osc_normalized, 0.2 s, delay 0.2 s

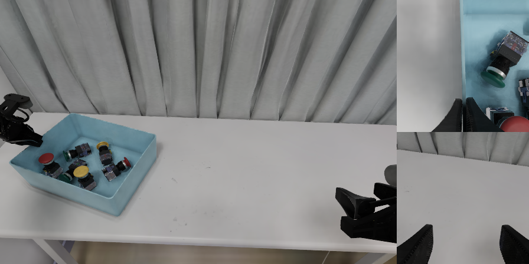R 222 -273 255, 87 9 -49, 13 -99 3, 59. L 484 449 96, 39 -19 -90, -33 -94 6, 3. Camera 10 -5 567, 75 -1 -66, 0 -100 2

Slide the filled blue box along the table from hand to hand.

[0.002, -0.003, 0.002, -0.005, 0.001, 0.002, -0.19, 0.000, 0.000, 0.000, 0.000, 0.000, 0.000, 1.00]
